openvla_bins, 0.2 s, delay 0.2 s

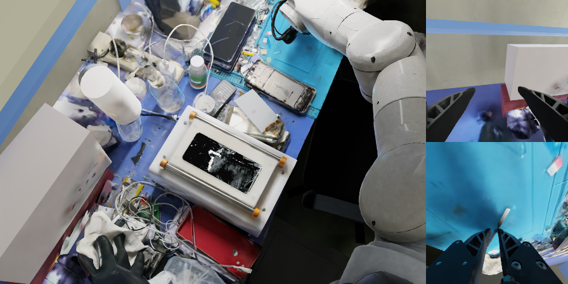R 271 -321 1184, 24 -6 97, -67 -74 12, 16. L -334 323 722, -78 -44 45, 59 -76 27, 82. Camera 1012, 0 -35 -93

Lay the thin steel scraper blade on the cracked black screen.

128 128 128 128 128 128 37 128 128 128 128 128 128 255
